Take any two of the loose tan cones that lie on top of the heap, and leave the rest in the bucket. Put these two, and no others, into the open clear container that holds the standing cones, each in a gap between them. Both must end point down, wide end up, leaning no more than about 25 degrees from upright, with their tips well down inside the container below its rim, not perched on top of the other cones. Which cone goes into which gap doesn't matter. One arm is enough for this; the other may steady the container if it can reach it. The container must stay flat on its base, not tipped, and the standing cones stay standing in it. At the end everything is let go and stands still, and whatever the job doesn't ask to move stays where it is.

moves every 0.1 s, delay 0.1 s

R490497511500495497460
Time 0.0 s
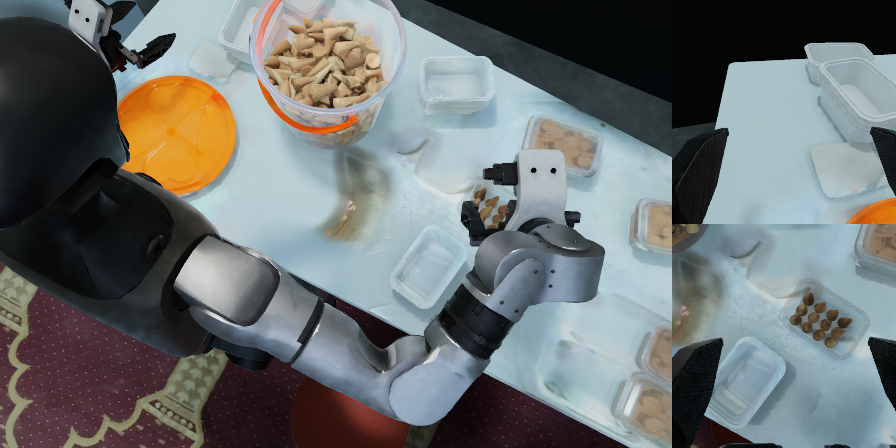C577 R551659289495585552600504503083e519632241 L432678369564533569575494434082e400672292

R480494522501491494460
R480494520501491495460
R478494521501490495477
R475493524501489494489e504490506
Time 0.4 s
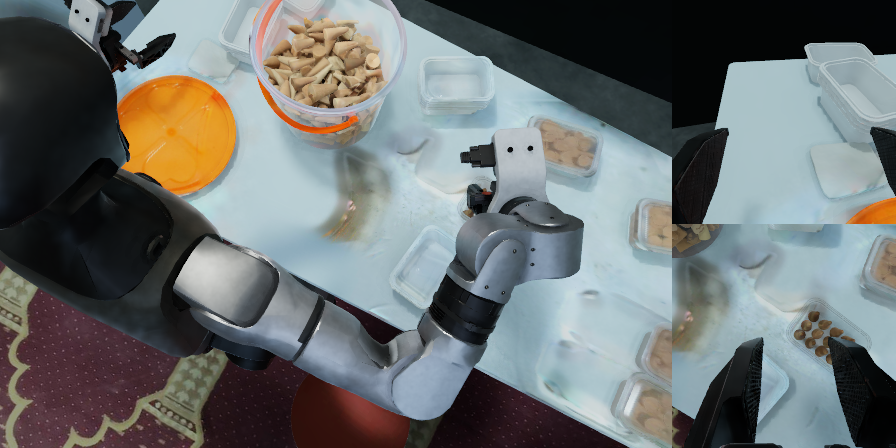C577 R547657295496585553599498512031e520631243 L432678369564533569575494434082e400672292

R472492528501487492500e505488509
R469493527500486493500
R469493528500486492500
R474495523499488493500
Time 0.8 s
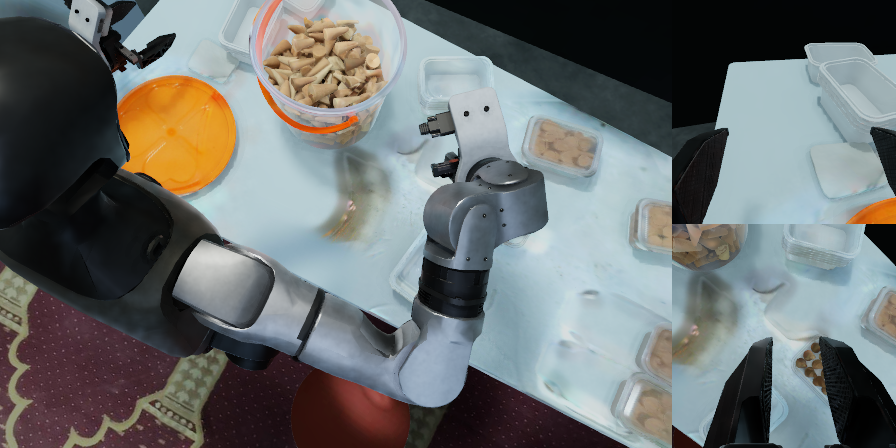C577 R540654304497584554596488524025e521629246 L432678369564533569575494434082e400672292

R474498522498488492500
R473498523498487491500
R477500517497489492500
R478502516496488492500
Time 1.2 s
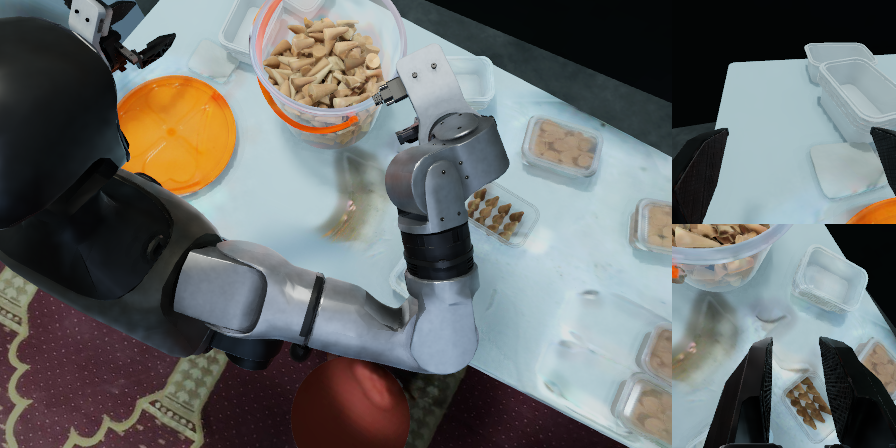C577 R531649315499584555588475540025e524626253 L432678369564533569575494434082e400672292

R476500520496486490500
R482500516497490492500
R484504514496490491500
R482502517496488489500
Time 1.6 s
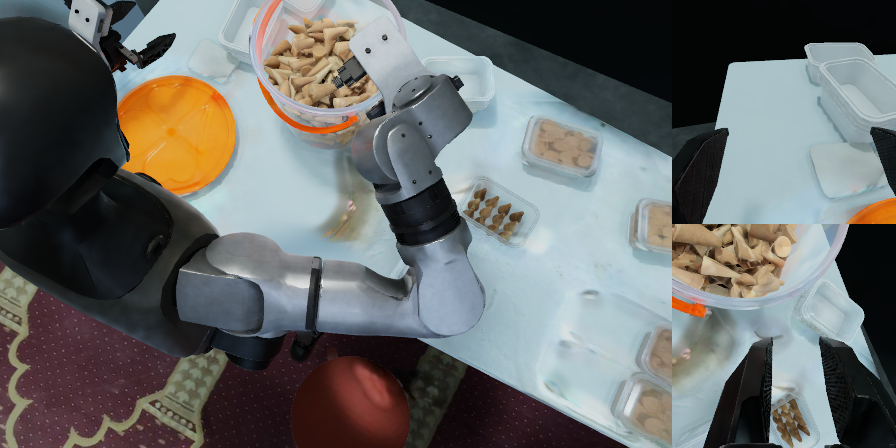C577 R522647323500585553577466555025e525622262 L432678369564533569575494434082e400672292

R478498523497483486500
R481502522495483486500
R484506522494483486500
R485506523494483487500
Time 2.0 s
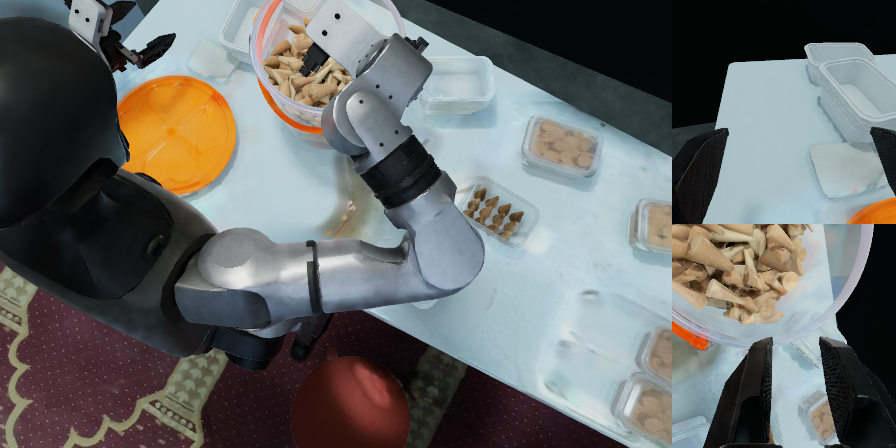C577 R514645331503586550557458570025e524619272 L432678369564533569575494434082e400672292

R488508522493482488500
R490509523493481489500
R492511523493481490500
R492512524493481491500
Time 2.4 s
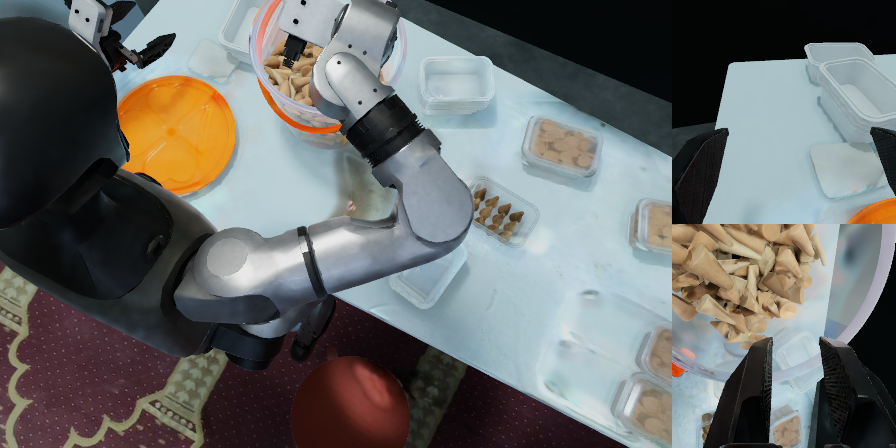C577 R510648338504590544537458583025e522617279 L432678369564533569575494434082e400672292

R494512524493480492500
R495512525493479492500
R495512524493479493500
R495512523494479494500
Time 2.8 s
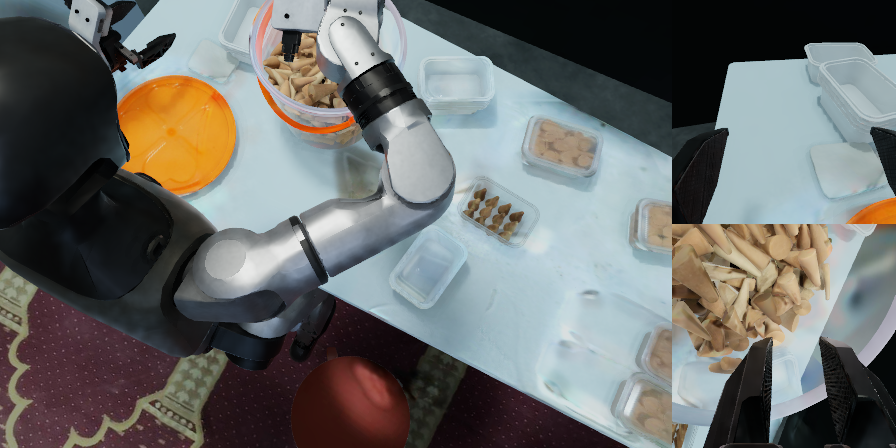C577 R506654348501594534509466594025e518618288 L432678369564533569575494434082e400672292

R498506515496486496500
R499505512496487496500e489494513
R497505511496486495500e487493514
R494506510496487497500
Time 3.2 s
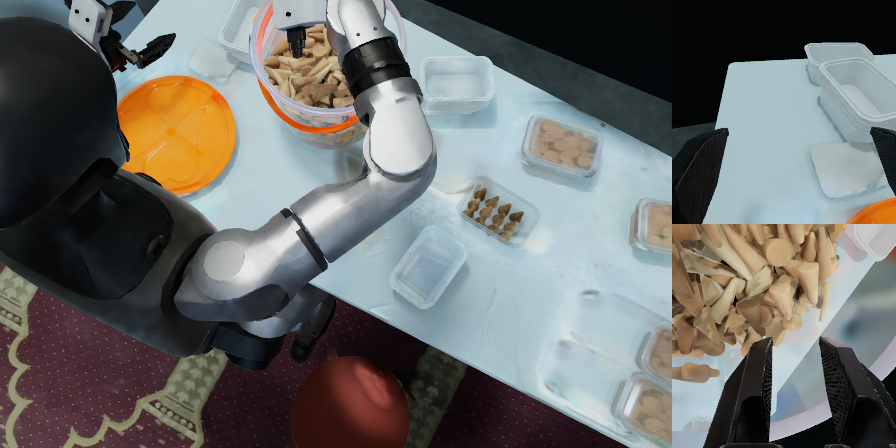C577 R506658353501596528491472596025e515619293 L432678369564533569575494434082e400672292

R495506506495488497500
R495503504495489496500
R496502502495490495500
R497501501495492495500
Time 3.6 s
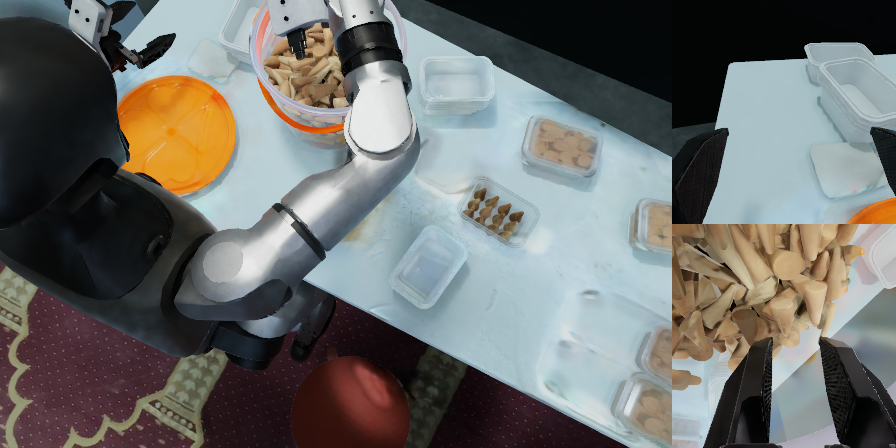C577 R504663355500598520476480595025e511619298 L432678369564533569575494434082e400672292

R497501500495492494500
R498499501496494495500
R498498502497495495500
R498498503497495496500e489492507
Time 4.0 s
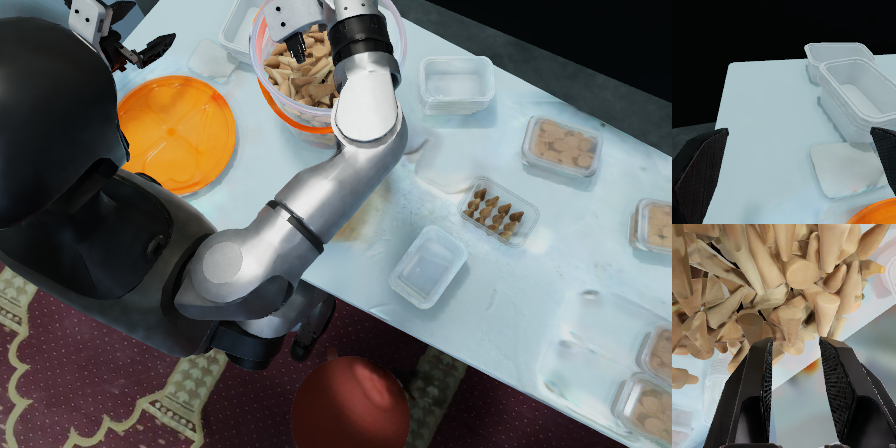C577 R502665354504599514466488593025e508620301 L432678369564533569575494434082e400672292

R498497503499496497500e492491505
R498497501
R497496502
R497495503
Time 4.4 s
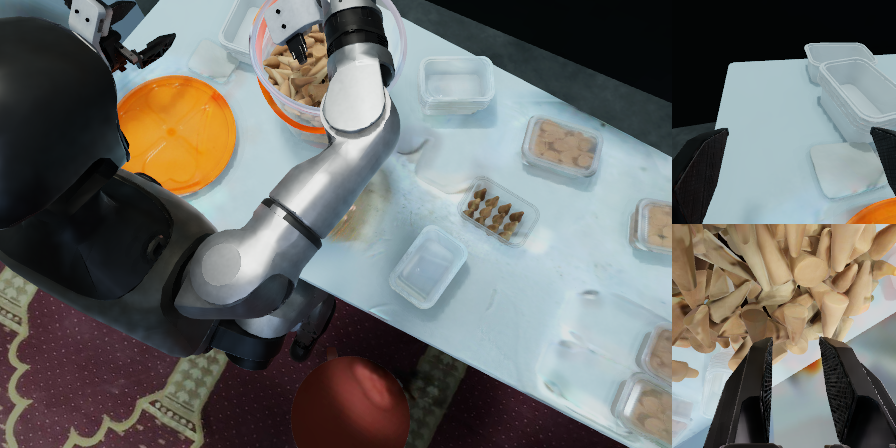C577 R503666354507599510462493592025e506618302 L432678369564533569575494434082e400672292

R496494503
R495494503
R495494503
R496494504
R496494504
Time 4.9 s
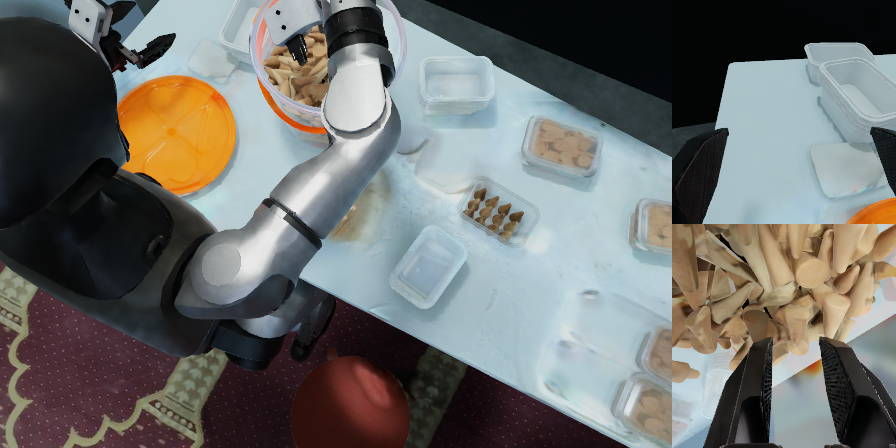C577 R503666354507599510462494592025e506618302 L432678369564533569575494434082e400672292

R496494504
R497494504
R497494504
R496494503
R496494503
R496494503
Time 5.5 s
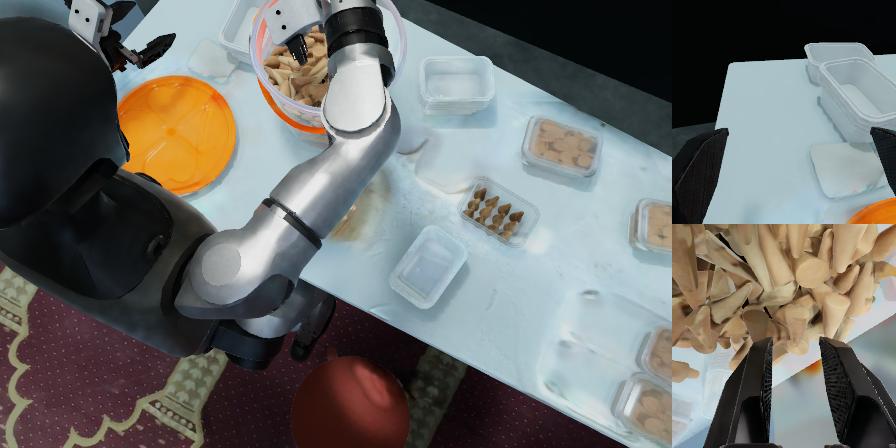C577 R503666354507599510462493592025e505619302 L432678369564533569575494434082e400672292

R495502504500498499500
R493509505
R494511505499497499500
R499509504
R500507505
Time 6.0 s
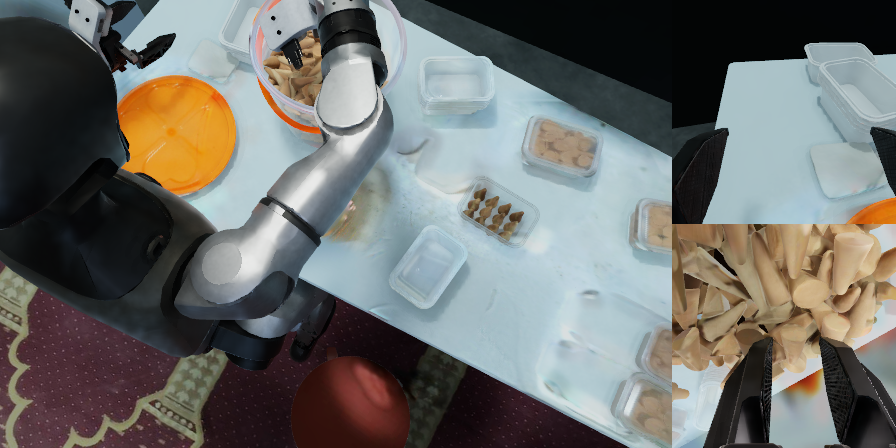C577 R501670354507599508460495592025e504620303 L432678369564533569575494434082e400672292

R501505504
R500504504
R500503504
R499503504
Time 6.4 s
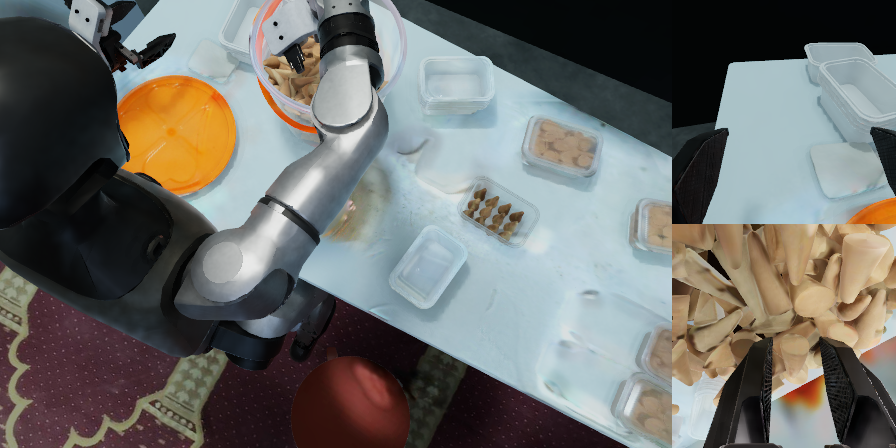C577 R501673355507599508459495591025e503622304 L432678369564533569575494434082e400672292

R499504504
R500501504
R499500504
R499500503
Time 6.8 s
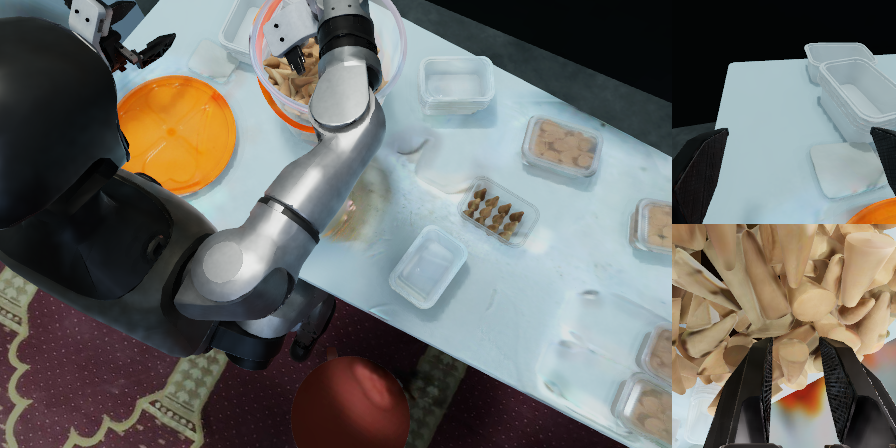C577 R501675355507599508459495591025e502623304 L432678369564533569575494434082e400672292

R499500502
R499500502
R499500502
R499500502
R499500502
R499500502
